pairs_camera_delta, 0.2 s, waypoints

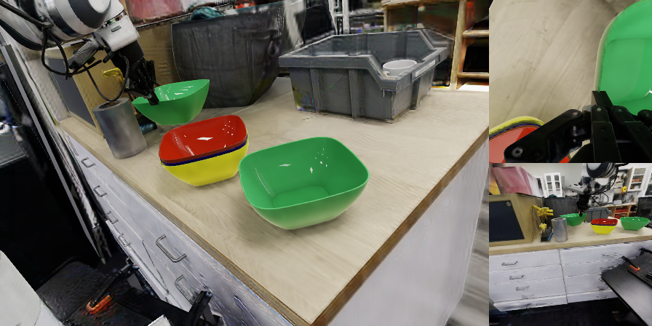R -238 -165 800, 27 67 69, 20 -74 64, 2. Camera 356, -20 -86 -48

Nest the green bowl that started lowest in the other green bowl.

position x=-6 y=-42 z=-33 rotation rx=-0.6 ry=-1.1 rz=-1.0 grip=-2
